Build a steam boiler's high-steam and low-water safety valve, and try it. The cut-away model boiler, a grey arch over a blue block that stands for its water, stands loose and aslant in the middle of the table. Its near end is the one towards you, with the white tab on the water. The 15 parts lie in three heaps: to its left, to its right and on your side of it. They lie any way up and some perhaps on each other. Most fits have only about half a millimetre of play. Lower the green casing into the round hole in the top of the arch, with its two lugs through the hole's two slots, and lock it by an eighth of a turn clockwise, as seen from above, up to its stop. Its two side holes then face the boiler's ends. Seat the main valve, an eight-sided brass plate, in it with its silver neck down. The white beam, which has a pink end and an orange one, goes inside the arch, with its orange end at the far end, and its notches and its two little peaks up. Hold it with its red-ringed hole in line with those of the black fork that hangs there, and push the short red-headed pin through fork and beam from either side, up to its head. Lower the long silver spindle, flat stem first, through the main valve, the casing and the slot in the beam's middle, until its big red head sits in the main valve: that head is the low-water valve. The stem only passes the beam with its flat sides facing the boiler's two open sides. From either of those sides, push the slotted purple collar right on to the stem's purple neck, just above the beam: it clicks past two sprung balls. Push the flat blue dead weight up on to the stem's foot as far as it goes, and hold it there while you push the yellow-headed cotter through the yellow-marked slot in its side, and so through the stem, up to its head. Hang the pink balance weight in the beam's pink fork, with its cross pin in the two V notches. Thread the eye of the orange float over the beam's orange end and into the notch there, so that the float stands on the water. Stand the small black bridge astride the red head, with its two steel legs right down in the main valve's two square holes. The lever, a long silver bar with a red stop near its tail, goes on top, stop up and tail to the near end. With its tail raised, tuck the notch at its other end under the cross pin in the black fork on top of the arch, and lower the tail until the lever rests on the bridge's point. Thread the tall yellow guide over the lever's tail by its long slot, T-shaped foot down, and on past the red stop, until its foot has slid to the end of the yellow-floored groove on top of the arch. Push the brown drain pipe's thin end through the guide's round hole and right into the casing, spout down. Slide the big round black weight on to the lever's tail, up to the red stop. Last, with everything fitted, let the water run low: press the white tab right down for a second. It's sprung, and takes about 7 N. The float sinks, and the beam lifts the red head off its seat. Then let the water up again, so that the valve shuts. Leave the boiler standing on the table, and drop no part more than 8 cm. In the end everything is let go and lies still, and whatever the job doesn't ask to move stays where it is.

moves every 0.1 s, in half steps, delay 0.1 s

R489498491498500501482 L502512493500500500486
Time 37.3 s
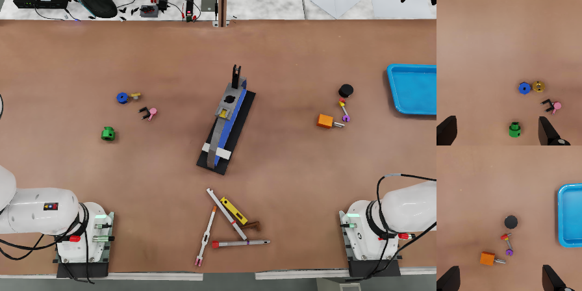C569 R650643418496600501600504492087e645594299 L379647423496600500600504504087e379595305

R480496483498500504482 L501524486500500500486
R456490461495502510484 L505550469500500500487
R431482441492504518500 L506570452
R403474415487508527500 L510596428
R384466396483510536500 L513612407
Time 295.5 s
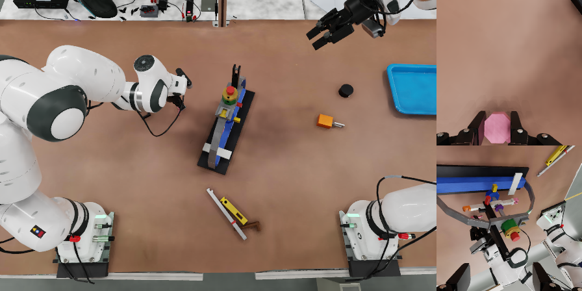C569 R572655392423559474499458409069e641592294 L462756395519597514558500419030e411610317

L506506516
L505506509
L503504503
hold
hold
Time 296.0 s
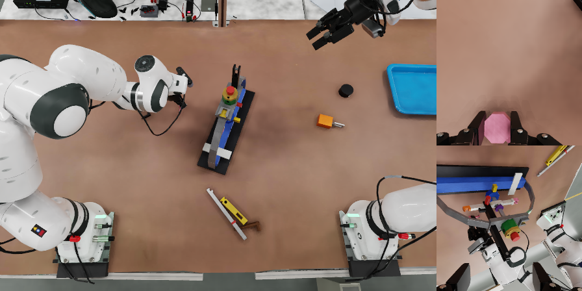C569 R572655392423559474499458409069e641592294 L463757398520597516559501419030e411611318

L500496497
L500496497
L500496497
L500496497
L499496498
L499496498
L499496498
L499496498
L499496498
L499496498
L499496498
L499496498
L497498497
L499500496
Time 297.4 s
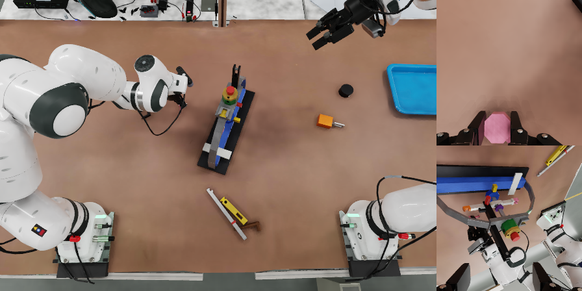C569 R572655392423559474499458409069e641592294 L463757398520597516559501419030e411611319

L499500496
L498500494
L498506494
L498510494
L498516494
L498520494
L499520496
L499518498
L500516500
L501516502
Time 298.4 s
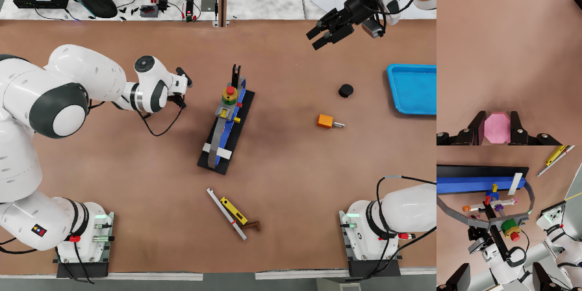C569 R572655392423559474499458409069e641592294 L462757398520597516559501419030e411611319

L501516502
L501516502
L501514502
L503510503
L504506505
L504502505
L501502504
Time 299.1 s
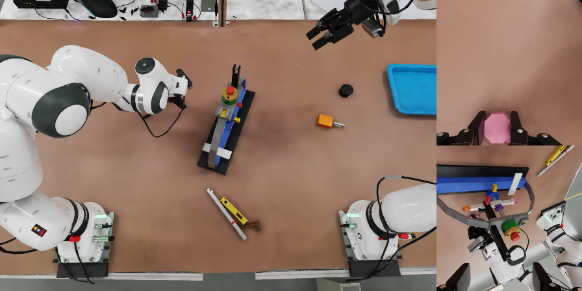C569 R572655392423559474499458409069e641592294 L462759397520597516559501419030e411612319

L501502504
L501502504
L501502504
L501502504
hold
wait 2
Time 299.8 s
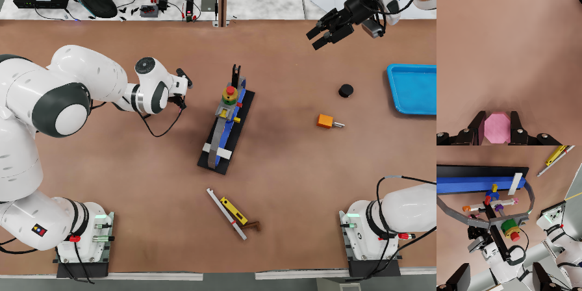C569 R572655392423559474499458409069e641592294 L463759398520597516559501419030e411612319

hold
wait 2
L499502498500500500534
L499500498500500500534
L497500497500500500534
L499498498500500500525
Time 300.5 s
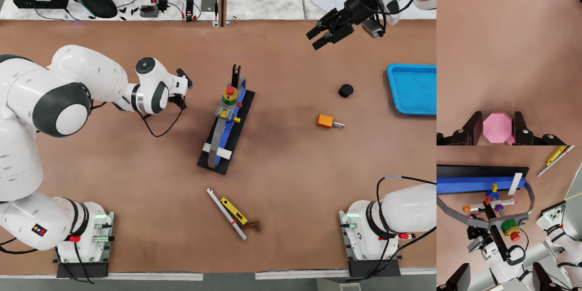C569 R572655392423559474499458409069e641592294 L462759398520597516558501419044e411613320

L499482498500500500514
L499468498
L495444494
L488424489
L482396482501516504500
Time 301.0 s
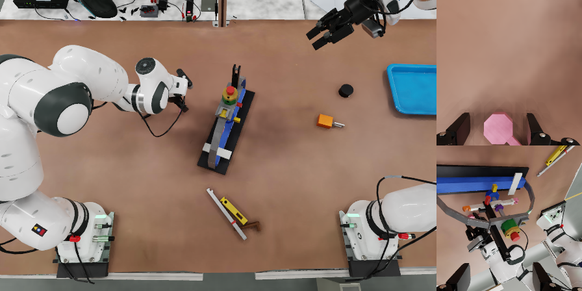C569 R572655392423559474499458409069e641592294 L463759399520597516558502419064e411612319

L474376473502534511500
L470364465503562519500
L470358462504580526500
L471362464504592529500
L473370468505598530500
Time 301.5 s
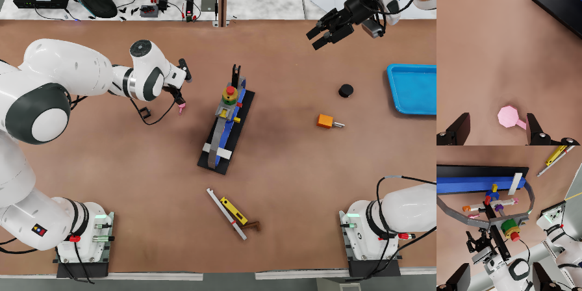C569 R572655392423559474499458409069e641592294 L462741399519597513530507405064e406604312

L477386486504602529490
L481398503501602528490
L485460510499602527490
L486516512499602527500
L485566507497598524500
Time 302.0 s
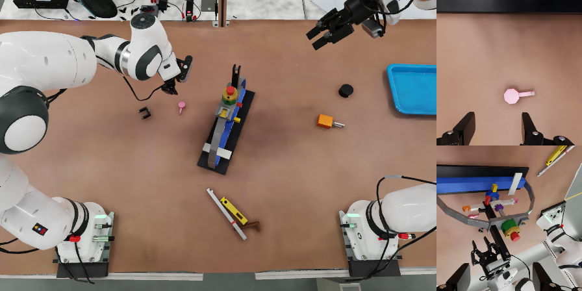C569 R572655392423559474499458409069e641592294 L462725398511599506463510407054e402599307

L488598505496594522500
L490600504494572518500
L491590508497554515500
L492560509499532511500
L494534511502518509500e501520526
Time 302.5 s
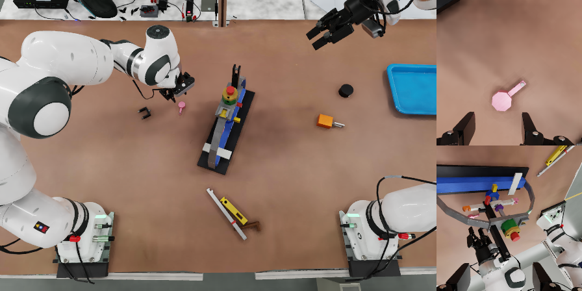C569 R572655392423559474499458409069e641592294 L461743398504600499423502437054e406607316

L492508509504508507500
L492492509505504506500
L489484509505502506500
L490482506505502506500
L488484505505502506500
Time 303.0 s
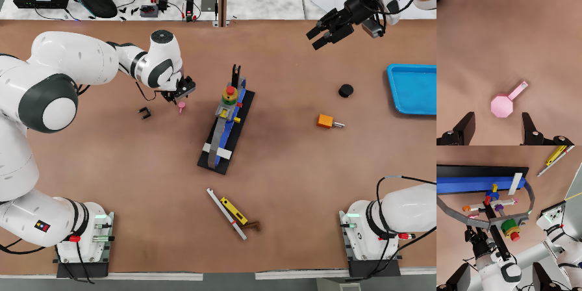C569 R572655392423559474499458409069e641592294 L462748398503600498419501441054e406610320

L488484505505500506500
L490484504
L492486499
L495488497
L495490494
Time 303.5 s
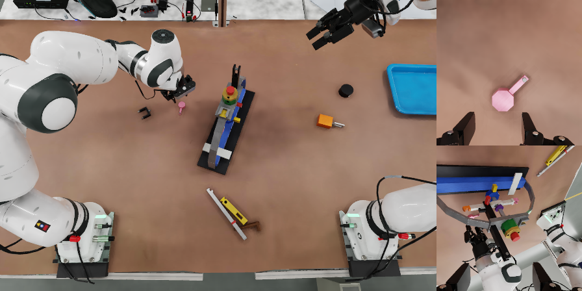C569 R572655392423559474499458409069e641592294 L461747400501600500419501441054e406610320

L495496491
L494498490
L494502490
L494502490
L495500494
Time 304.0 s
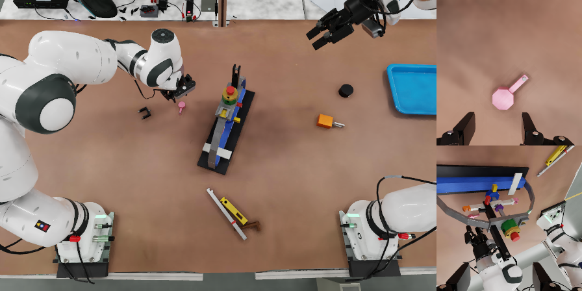C569 R572655392423559474499458409069e641592294 L461746399501600501419501441054e406609319

L497498497
hold
hold
hold
hold
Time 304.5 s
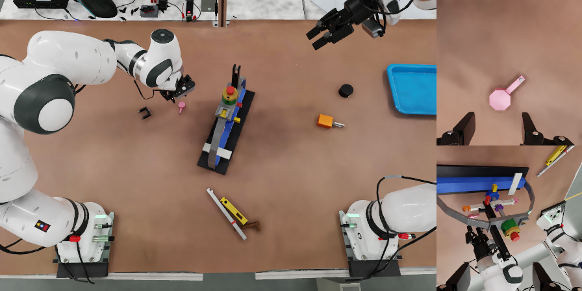C569 R572655392423559474499458409069e641592294 L460745399500600500419500441054e406609319

hold
L501512502
L501520502
L503534503500502500500
L504548505
L505556509
L508560512
L510558515
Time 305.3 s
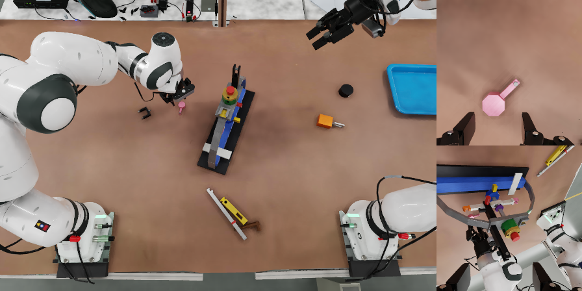C569 R572655392423559474499458409069e641592294 L459749397499600499419499441054e406610320

L510554518
L510546521
L510542521
L510536523
L510532523
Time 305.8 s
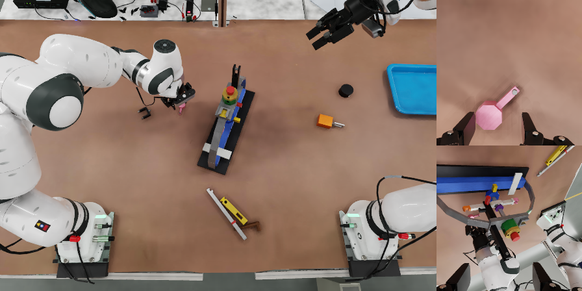C569 R572655392423559474499458409069e641592294 L459756396500600498419499442054e407613323

L510528523
L509524526
L509522526
L509520526
L511518525
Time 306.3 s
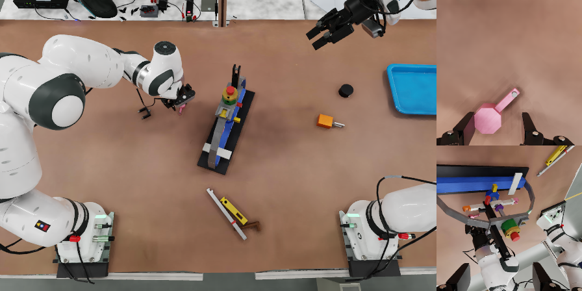C569 R572655392423559474499458409069e641592294 L459757396500600498419499442054e408614323

L511518525
L510518521
L507514515
L507508508
L505502503
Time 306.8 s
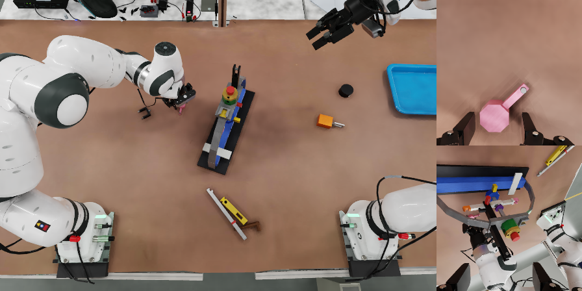C569 R572655392423559474499458409069e641592294 L460760399501600500419500441054e408616325

L503496500
L500494497
L497494497
L496496495
L495496497
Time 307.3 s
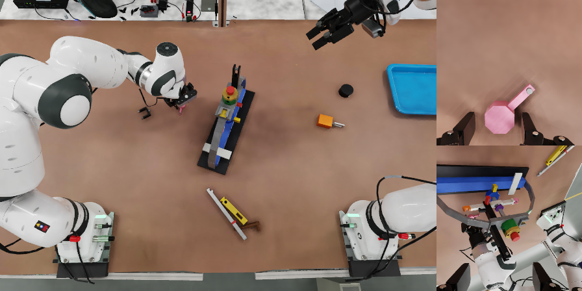C569 R572655392423559474499458409069e641592294 L461760400500600501419501442054e409617325

L496496495
L496496495
L498496494
L498496494
L498496494
L498496494
L498496494
L498496494
L498498494
L498498494
L499500496
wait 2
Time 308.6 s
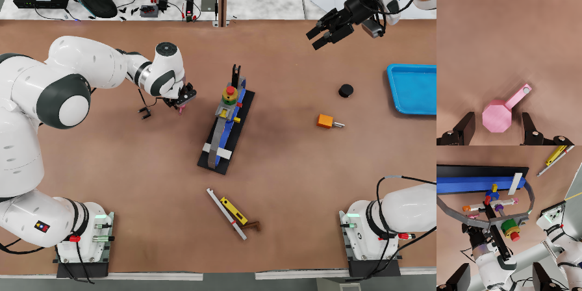C569 R572655392423559474499458409069e641592294 L461760399500600501419501442054e409616325

hold
hold
L500500500499500498460
L500500500499500498460
L500500500499500498460
L500500500499500498463
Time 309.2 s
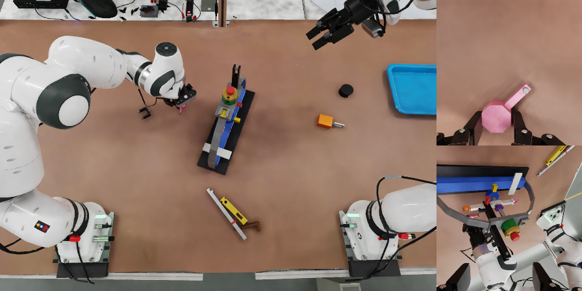C569 R572655392423559474499458409069e641592294 L461760399500600500419500442033e409616325

L500500500499500498470
L500500500499500498470
L500500500499500498470
hold
hold
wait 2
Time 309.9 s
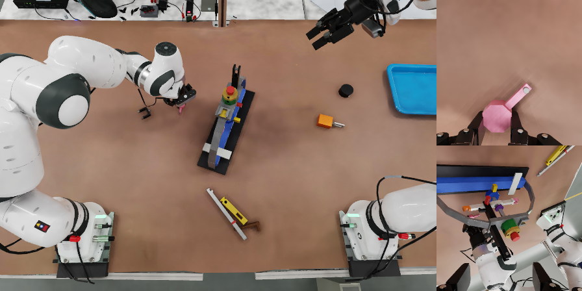C569 R572655392423559474499458409069e641592294 L460760399500600500419501441030e409616325

hold
hold
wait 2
L501486502
L501470502
L506442495496494493490
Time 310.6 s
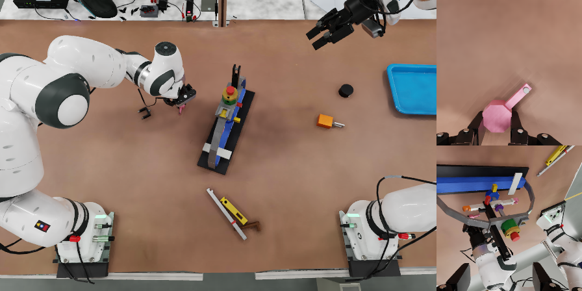C569 R572655392423559474499458409069e641592294 L460759399501600500419501442030e408616325

L508420488494488487490
L521420460486474472490
L529432435482462460490
L530452419474454454490
L529468417472450453490
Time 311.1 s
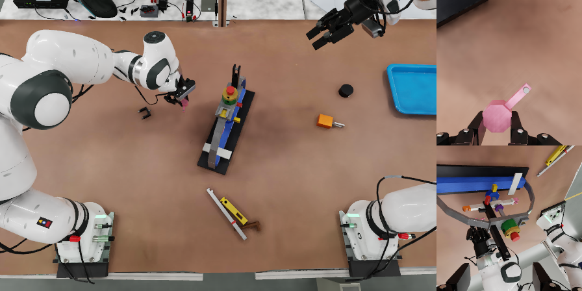C569 R572655392423559474499458409069e641592294 L466747393517598492429507430030e402610321

L527478427468448454490
L526484435466448455490
L526486441461450457490
L525486444458452457490
L528486444451456458490
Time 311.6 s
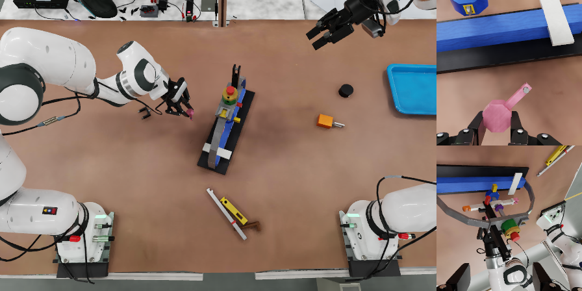C569 R572655392423559474499458409069e641592294 L473742378552583480458505410030e391606320

L531488444445458458490
L534490447441462459490
L537494447438464459490
L540494445435468458490e436562566
L541494443434470457490e434574570
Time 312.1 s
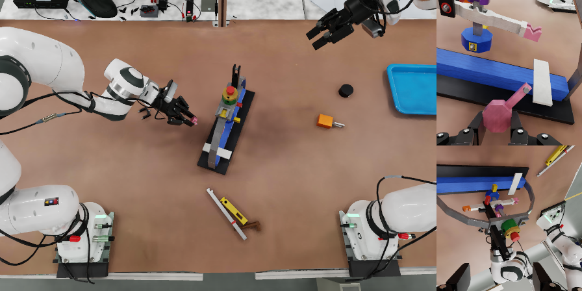C569 R572655392423559474499458409069e641592294 L479738365578556471479479404030e382609324

L544492441429474458490
L544490438427478458490
L549490434426484461490
L555490432427486465490
L562494444440490473490
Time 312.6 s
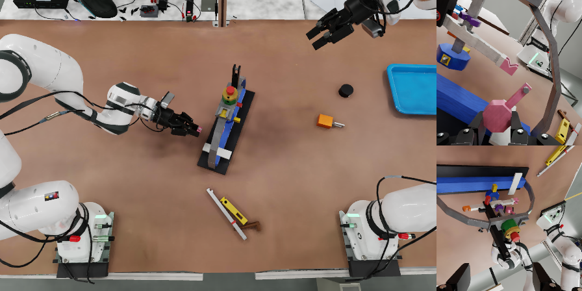C569 R572655392423559474499458409069e641592294 L486734351592519466480447418030e373620335

L570500456452494481490
L560502475468496488490
L550506491479498494490
L534510503487498500490
L522514504490500504490
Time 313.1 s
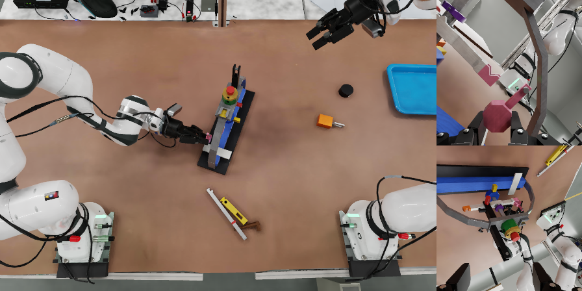C569 R572655392423559474499458409069e641592294 L495732343594500466475433430030e370631342

L517516504491500505490
L513518502491500505490
L513518502491500505490
L511518501491500505490
L511518501494500505490
